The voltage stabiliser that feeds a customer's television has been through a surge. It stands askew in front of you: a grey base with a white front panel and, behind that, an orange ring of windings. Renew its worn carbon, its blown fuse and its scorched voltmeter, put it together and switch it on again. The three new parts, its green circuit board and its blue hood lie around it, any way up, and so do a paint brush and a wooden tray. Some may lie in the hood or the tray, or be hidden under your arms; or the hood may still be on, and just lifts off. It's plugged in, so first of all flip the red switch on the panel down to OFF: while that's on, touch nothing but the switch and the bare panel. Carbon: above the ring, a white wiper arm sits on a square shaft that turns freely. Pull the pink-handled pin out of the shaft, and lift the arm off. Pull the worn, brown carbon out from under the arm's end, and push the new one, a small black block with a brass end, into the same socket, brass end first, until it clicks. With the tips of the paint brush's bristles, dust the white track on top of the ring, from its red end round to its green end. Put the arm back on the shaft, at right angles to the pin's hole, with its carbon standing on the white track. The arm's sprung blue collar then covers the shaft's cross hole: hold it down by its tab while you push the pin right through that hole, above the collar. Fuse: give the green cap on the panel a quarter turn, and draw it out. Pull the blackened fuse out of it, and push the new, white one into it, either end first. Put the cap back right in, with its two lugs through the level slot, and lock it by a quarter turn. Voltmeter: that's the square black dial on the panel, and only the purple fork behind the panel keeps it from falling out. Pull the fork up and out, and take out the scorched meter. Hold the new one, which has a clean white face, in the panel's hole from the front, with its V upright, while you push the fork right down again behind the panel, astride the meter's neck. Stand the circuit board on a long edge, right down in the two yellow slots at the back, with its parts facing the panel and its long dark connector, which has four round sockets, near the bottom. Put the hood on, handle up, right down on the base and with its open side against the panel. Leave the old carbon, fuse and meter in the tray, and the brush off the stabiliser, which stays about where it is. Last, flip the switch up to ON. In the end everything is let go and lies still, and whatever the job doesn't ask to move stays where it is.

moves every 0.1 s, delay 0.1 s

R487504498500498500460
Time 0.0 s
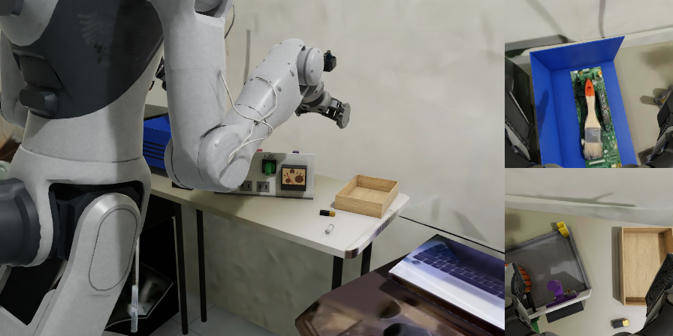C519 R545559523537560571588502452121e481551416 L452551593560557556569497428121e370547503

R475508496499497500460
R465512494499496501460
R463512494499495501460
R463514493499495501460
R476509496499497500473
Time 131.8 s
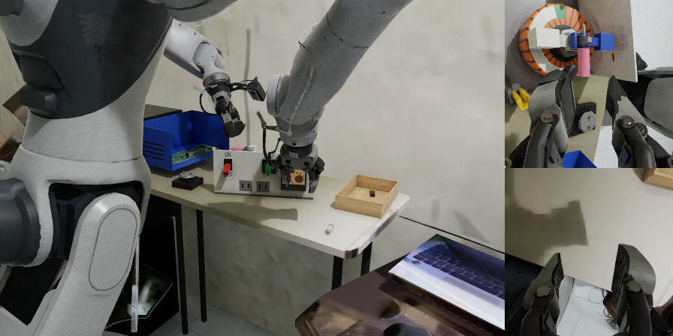C519 R529590478512588546596502472049e542478397 L487573546531568433472439426025e404488570

R516507485499506500500
R517508482499505499500 Le496507500
R519509479498505499500 Le496508500
R516506484498503499500
R512505488
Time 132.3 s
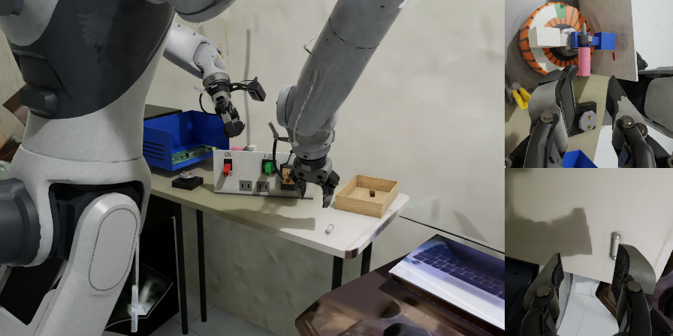C519 R535593470515589543593502463049e540476394 L487573546531568433472439426025e404489570

R510504490499502499500
R509504491
R508503492499502499500
R507503493
R507502494 Le497507500
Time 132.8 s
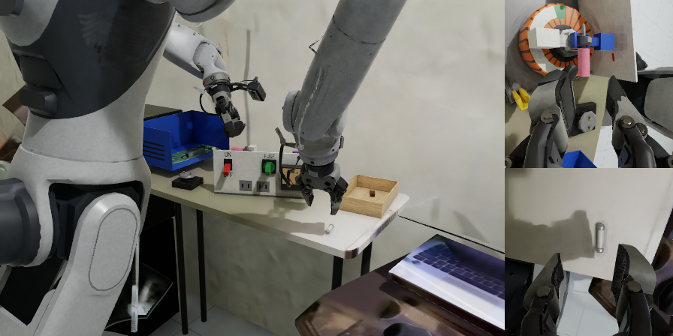C519 R538595466517589542592501461049e540474395 L487573546531568433472439426025e403490570

R507502494500502499500 Le497507500
R507503494
R506503495
R504501497
R502500498
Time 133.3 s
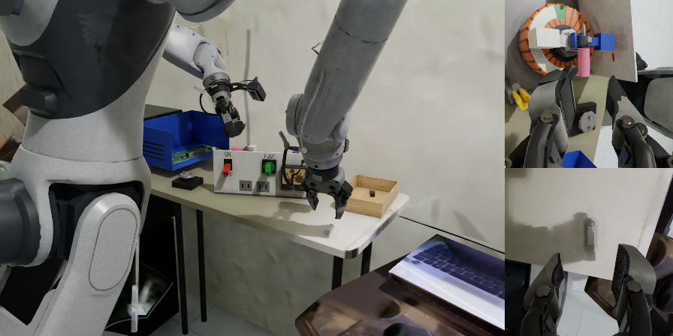C519 R540596464518589541591500459049e540474395 L487573546531568433472439426025e403491570

hold
hold
hold
hold
R503509503499499500478
R504517507499498500478
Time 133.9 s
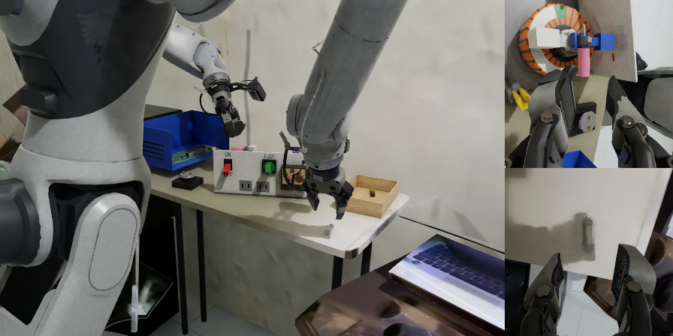C519 R541597465518589541592499461042e539477393 L487573546531568433472439426025e403491570

R502515504500500501486
R501513502
R502513503
R502514503501502500500
R501508504
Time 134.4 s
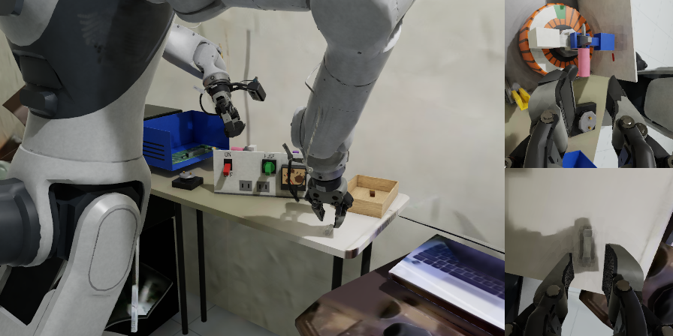C519 R542604467518590541592499462028e532491384 L487573546531568433472439426025e403491570

R501506504
R502507503
R502505501
R501504501
R501505501
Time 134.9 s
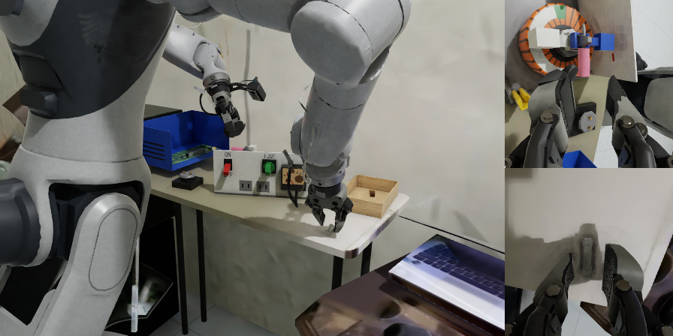C519 R543606468518589541592499461028e527499381 L487573546531568433472439426025e403491570

R501507501
R501507502
R501504501
hold
R500501499500500500472
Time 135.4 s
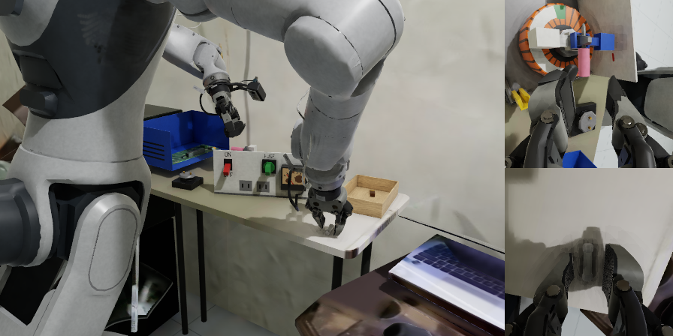C519 R543608469518589541592500461028e526502381 L487573546531568433472439426025e403491570

R500501499500500500472
R500501499499500500484
R500501499499500500493
R500501499500500500493
R500501499500500500493
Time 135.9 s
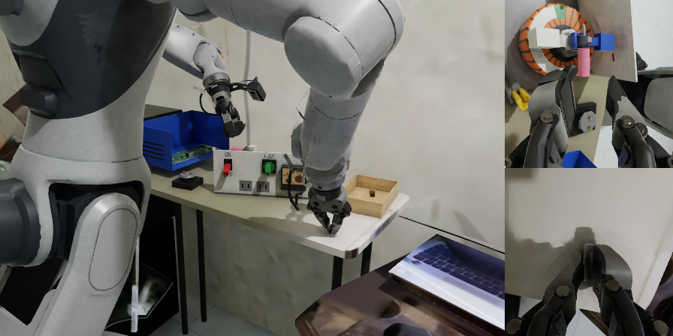C519 R543608469518589541592500461007e526501381 L487573546531568433472439426025e401490570

hold
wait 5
R500488499 L495492508503497498500
R500476499 L490484515507494495500
R493465508502498499493 L486474524509490493500
R485464514504496498493 L483468525510489491500
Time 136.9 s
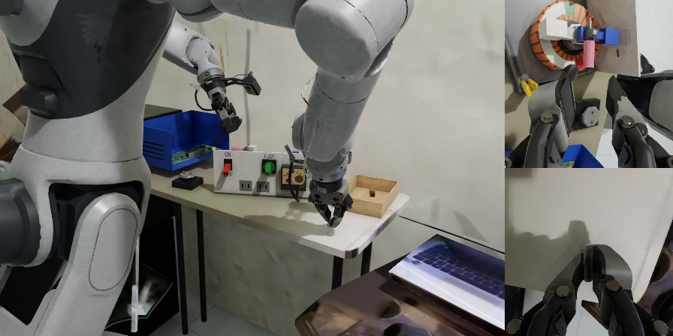C519 R543600470519589543591500459007e531494383 L484568551540571442476447419025e392486572

R476472519505494498493 L484471524510490492500
R476481518504493496493e504494506 L486476519508491493500
R472484523507496498493e492518488 L488479516507492494500
R481489516505499500493 L493486510504496496500
R481490514504499500493 L494487511504496496519
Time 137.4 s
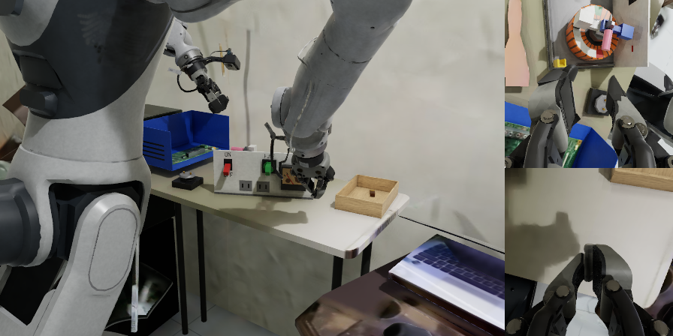C519 R533590479519583552594500465007e539483392 L477557561555573459484461409025e372478574

R478487520506498498493 L491487515506493495519
R470485524508496498493 L488484519508491494512
R478492513504496500493 L493489510504495496500
R479491514503497500493 L493491510504496496500
R478486521506498498493 L491490515506494494500
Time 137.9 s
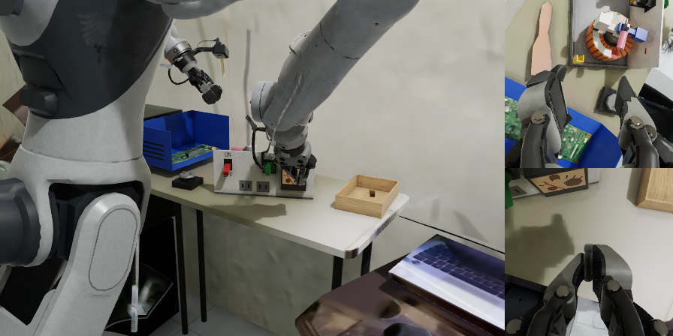C519 R526584488521577560594500467007e543482400 L473553567564572472491471405043e361476572

R470483527507496498493 L487488519508492494500
R478492515504497500493 L492492510504495496500
R479491516503497500493 L493493509504495496500
R478489521503498499493 L490492514506493495500
R471485529504497500493 L486491518507492494500
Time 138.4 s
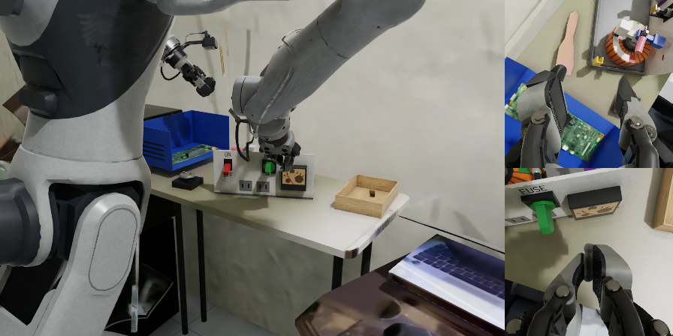C519 R517578498522571566595499469007e546484411 L468548575572568488501482402043e352475568

R479491518503497501493 L492494511504495496500
R480491518 L492494510504495497500
R479490523 L490492514506493495500
R473486531 L487490518507492494500
R480491520 L492495510504495497500
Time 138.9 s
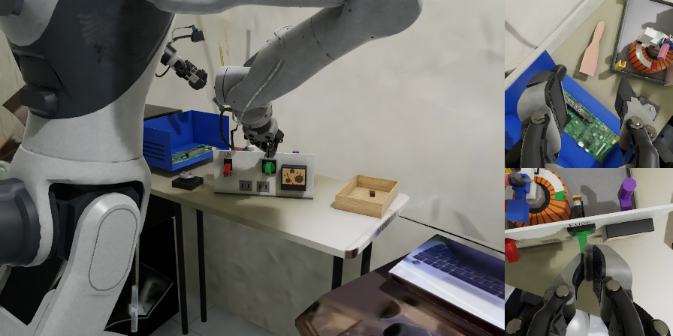C519 R507573509521570568595500470007e548486426 L462544583578562504511493401043e343475564

R481491520e498482555 L493496508504496497500
R481490525e493475568 L492494511505495496500
R476484534502497497493e488477569 L489494514505493496500
R483488523502497498493 L493496508503496497500
R482489522 L497499501
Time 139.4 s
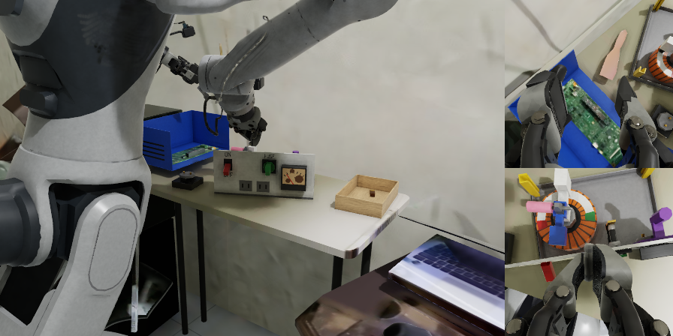C519 R499569519520570569596500471007e545480450 L459542588581557516520499402043e338475560

R481489525e486490536
R475486532e481487544
R483490521
R484492522
R481494525499500500493e481492530
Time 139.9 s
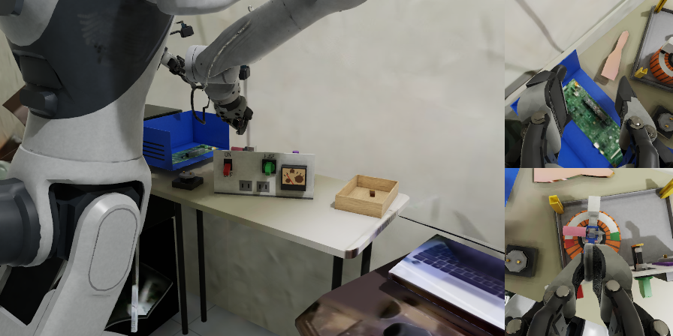C519 R492565530521570568596500471007e539477464 L459542588581557516520499402043e337475560

R475492531e475489537
R477500532499501500493
R480512530496503501493
R480520527494503502493e469498533
R483524524494503503493e466494532
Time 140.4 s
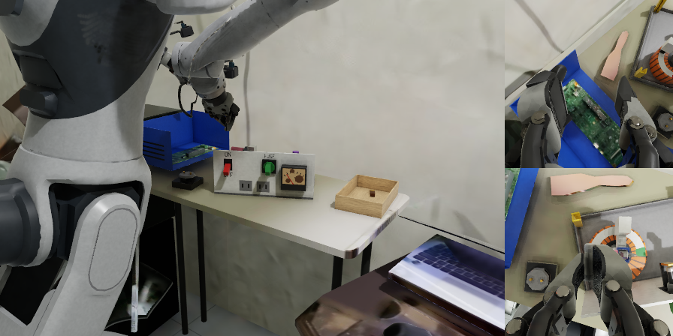C519 R482569543522576562594501466007e528476478 L459542588581557516519499402043e337475560

R487526523494503501493
R490529521494504501493
R491519512496502501493e476498517
R491519511496502502493e473494517
R492522517494502501493
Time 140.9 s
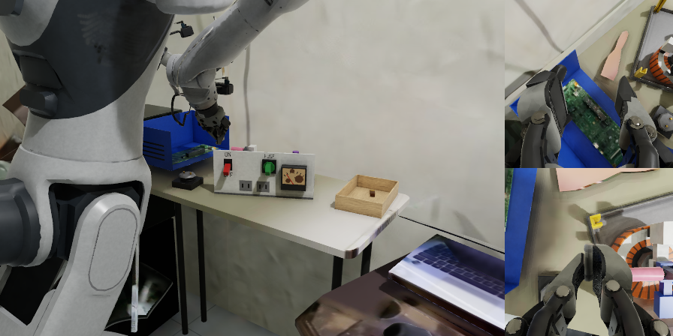C519 R477581551522582553592501460007e515478489 L459542588581557516519499402043e337475560

R491528521494504502493
R492518512497502501493
R491520511496502501493e477508511
R490526514494503502493e471512512
R490526518494503502493
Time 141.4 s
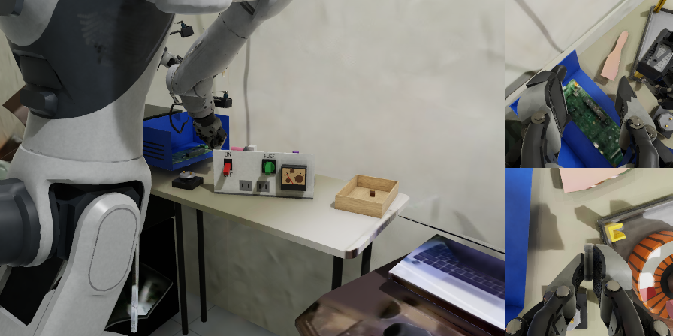C519 R474593559522587543589500455007e505482495 L459542588581557516519499402043e337475560

R492517510497502501493
R495515506
R497518502499500500493
R497518501
R497514501
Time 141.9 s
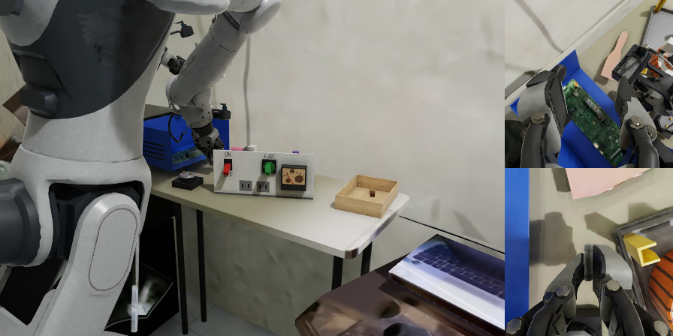C519 R472602563522589540588500453007e498489497 L459542588581557516519499402043e337475560

R497510500
R498508499e501511498
R498507499e502511498
R499509498
R500507499
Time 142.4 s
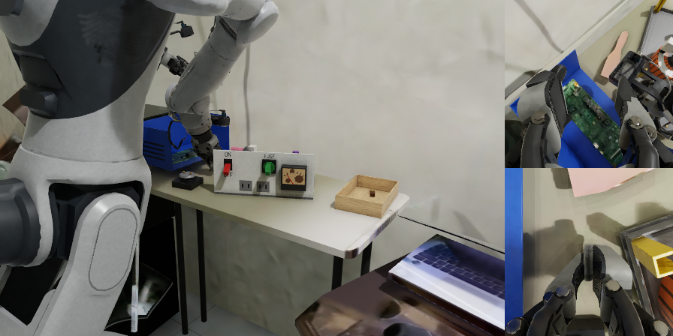C519 R472606563522589540588500453007e497493496 L459542588581557516519499402043e337475560

R499506499
R498507499
R498506500
R498503499
R498501499
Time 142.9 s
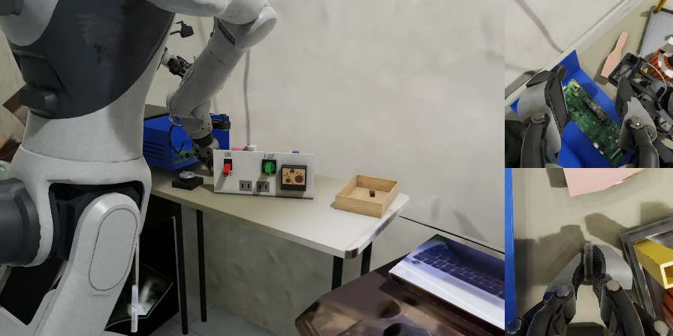C519 R472608563522589540588500453007e496495496 L459542588581557516519499402043e337475560

R498501499
R498501499
R498501498
R498501498
R498501498
R498501498
R498501498
R499501499
R499501499
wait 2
R499501499499500501515
R499501499499501501515
R500501499500501500512
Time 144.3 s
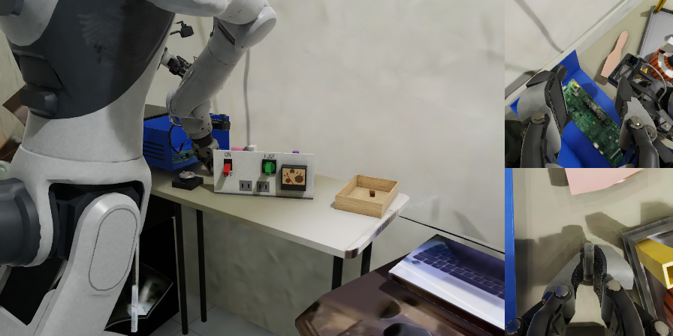C519 R471608563521589540588500453019e496495496 L459542588581557516519499402043e337475560

R502501500
R501501500
hold
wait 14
R500489496
R498477492
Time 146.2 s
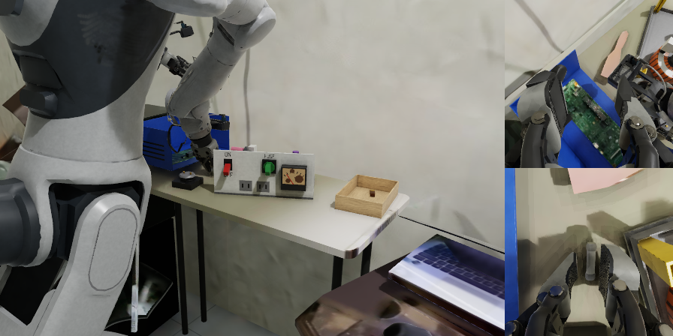C519 R471608562522590539588500452021e498493496 L459542588581557516519499402043e337475560

R499461494503500503529
R503454496506501506529
R511459501510504510519
R515467505512505513500
R519473505512505514500
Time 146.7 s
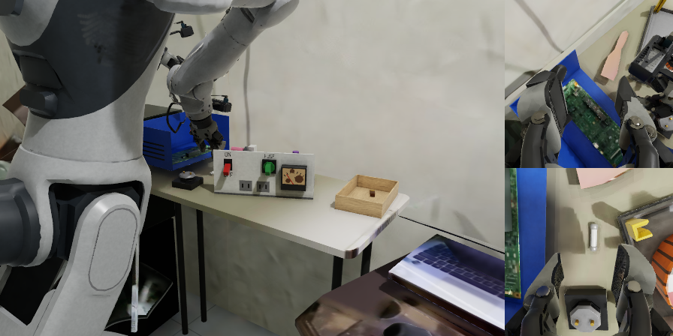C519 R471590560511587549585517450050e511484491 L459542588581557516519499402043e337475560

R519473506513505514500
R520473505513505514500
R519473505512505514500
R520473503512506514500
R519473500513506514500
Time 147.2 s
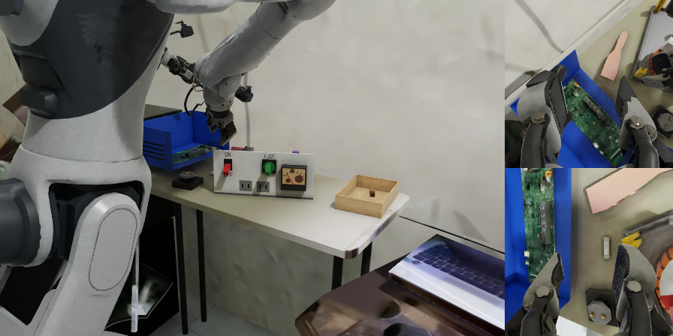C519 R478578562494574567573549452050e528481478 L459542588581557516519499402043e337475560

R520474490513505514500
R520474483512505514500
R519480473509505510500
R517485468507504507500
R513488466506503507500
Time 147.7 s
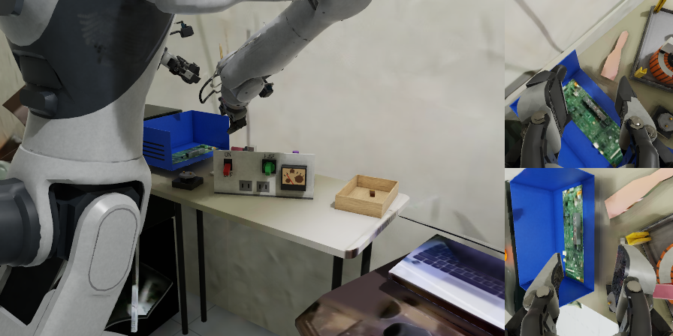C519 R484567552484558580557572459050e541481460 L459542588581557516519499402043e337475560

R513489466506503506500
R512489465505503506500
R512489465505503506500
R510493479503503503500
R510494478503503503500
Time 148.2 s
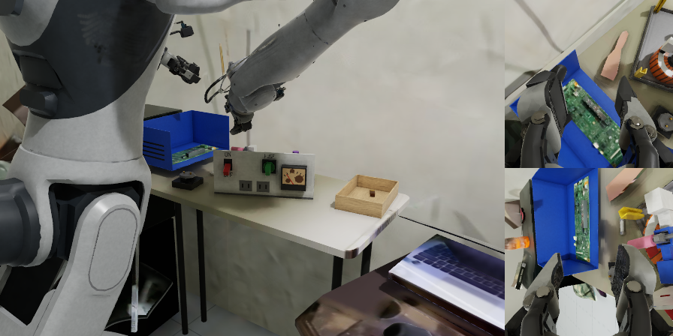C519 R488563536482550585548580464050e547481443 L459542588581557516519499402043e337475560

R509489473505502505500
R512490465505503506500
R510493478503502504500
R509494478503502504500
R509489473505502504500
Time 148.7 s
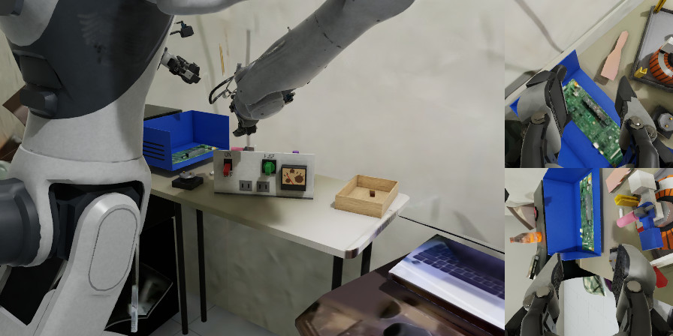C519 R490558524479541589541586470050e548481426 L459542588581557516519499402043e337475560

R511491465504503506500
R510493479503503504500
R511494479504504503500e489505456
R510491473506502505500e481508440
R514492465505504507500
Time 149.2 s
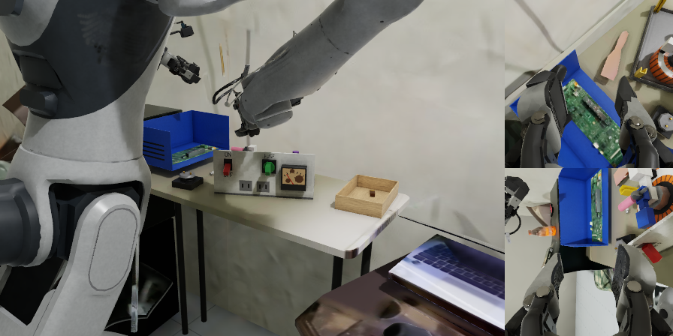C519 R492555509477533592532591475050e545482407 L459542588581557516519499402043e337475560

R513493480503505504500
R518505489506506506500
R518517487509503508500
R516530482505502507500
R511534491503501506500
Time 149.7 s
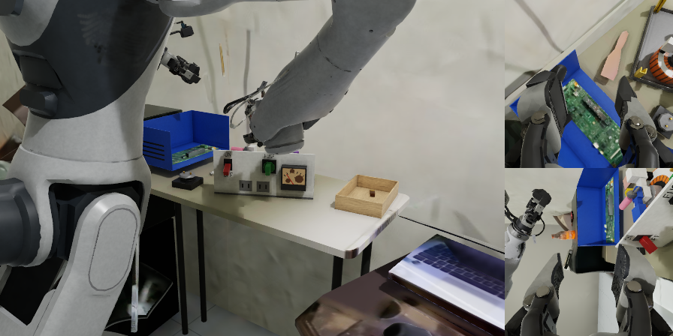C519 R500558500480519596519597485050e541486398 L459542588581557516519499402043e337475560

R511537501503501506500
R509540505504500505500
R503527503502499503500
R503525502502500503500e498524514
R509524505504501505500e495529510
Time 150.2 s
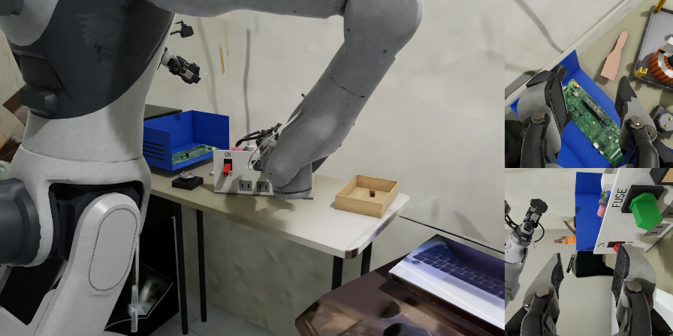C519 R505571501481510598510599492050e545496414 L459542588581557516519499402043e337475560

R510528504504501504500
R507523503503501503500
R510517499501503502500
R509514498501503502500
R507511500
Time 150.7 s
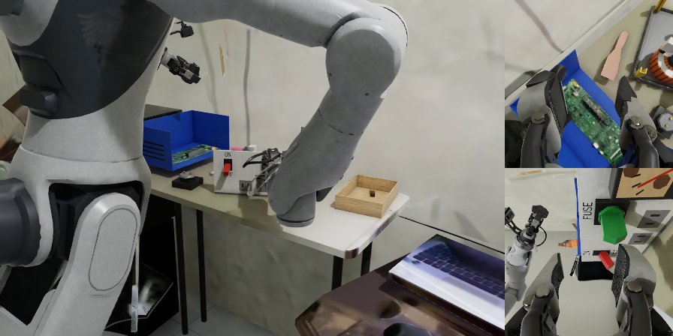C519 R508581503481504598504600497050e540509409 L459542588581557516519499402043e337475560

R507511499501502502500
R506509500e487515487
R505508501501501501500
R504508501501501501500
R504507501
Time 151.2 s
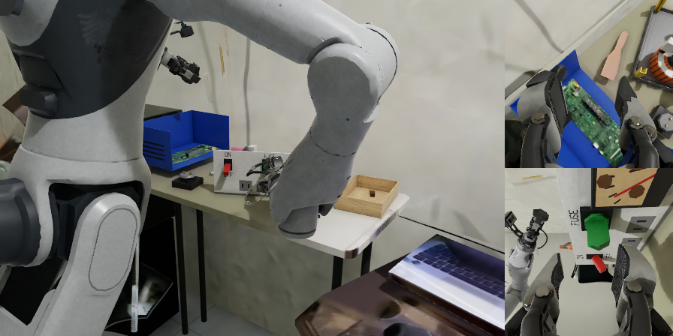C519 R510585503482502598501600499050e534515403 L459542588581557516519499402043e337475560

R504506501501501501500
R503504501e492508494
R502502500
R502501500
R502500501
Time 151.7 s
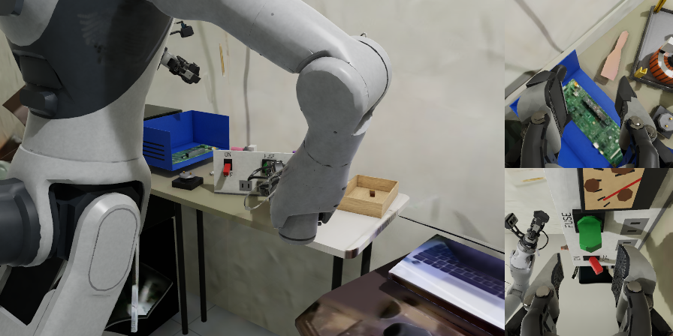C519 R510586503483501598500600499050e531519402 L459542588581557516519499402043e337475560

R502500501
R502500501
R502500501
R502500501
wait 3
R500500506501500500490
R499500512501500500490
R499499515501500500493
R499499513
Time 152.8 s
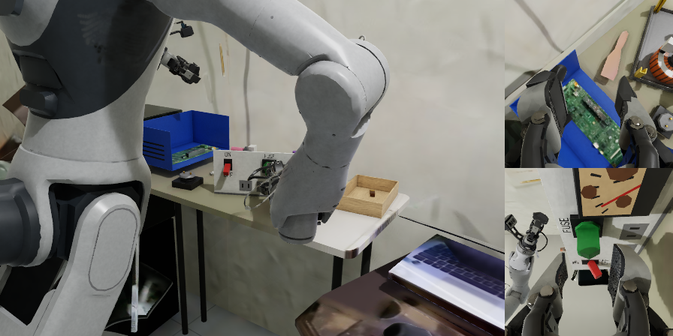C519 R510587507483500599500600500040e531520403 L459542588581557516519499402043e337475560

R499499510e494507499
R499499506e493507495
R499501503
R498502504
R498501506501500499500
